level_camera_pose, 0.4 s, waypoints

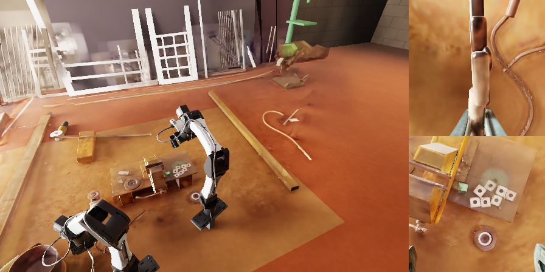R -129 707 941, -34 87 35, 72 0 69, 98. L -541 993 513, -16 97 18, 77 1 64, 13. Camera 1126, 0 58 82, 100 0 0
R468677485466587535572500569098 L365748378484597518577501564013

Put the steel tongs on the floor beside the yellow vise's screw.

L390726389495597524597500522001
